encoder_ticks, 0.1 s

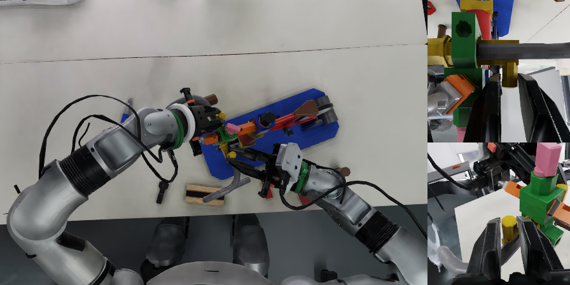R joints -46 -87 57 -30 88 -10 26, 248 -34 216, 31 95 -5, 93 -31 -19, 12. L joints -126 58 -102 -2 75 -36 19, 319 -4 218, 30 -64 -71, 91 41 2, 12. Camera 176 -7 862, 15 2 -99, 3 -100 -1
1524,1058,2691,1705,3049,1933,2349,12,616,2712,888,2028,2905,1642,2268,12

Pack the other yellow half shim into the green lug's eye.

1519,1049,2690,1685,3060,1941,2307,0,623,2699,893,2041,2912,1645,2321,0
